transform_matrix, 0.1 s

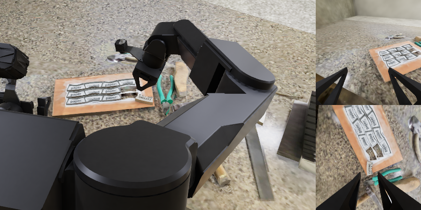R 538 -82 89, 3 32 -95, 99 -13 -2, 41. L 442 213 68, 93 -2 -36, -2 -100 2, 99. Camera -195 -264 803, 67 13 -73, 19 -98 0
right matrix: 0.125 0.992 0.026 0.538 0.939 -0.127 0.321 -0.082 0.321 -0.015 -0.947 0.089; gripper: 0.041
left matrix: 0.362 -0.017 0.932 0.442 0.011 -1.000 -0.023 0.213 0.932 0.018 -0.362 0.068; gripper: 0.099

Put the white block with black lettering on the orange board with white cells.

right matrix: 0.116 0.992 0.041 0.539 0.935 -0.123 0.333 -0.080 0.336 0.000 -0.942 0.101; gripper: 0.042
left matrix: 0.363 -0.017 0.932 0.442 0.011 -1.000 -0.022 0.214 0.932 0.018 -0.362 0.068
